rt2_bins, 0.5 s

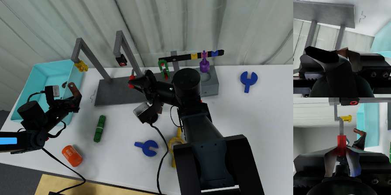R 451 37 251, 23 97 -2, -3 -1 -100, 15. L 456 323 130, 90 -16 -41, 6 97 -25, 26. Camera 165 -189 705, 45 32 -84, 20 -95 -26

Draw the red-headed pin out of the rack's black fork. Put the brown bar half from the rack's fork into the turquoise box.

0 128 128 128 128 128 128 255 138 175 128 122 152 153 255
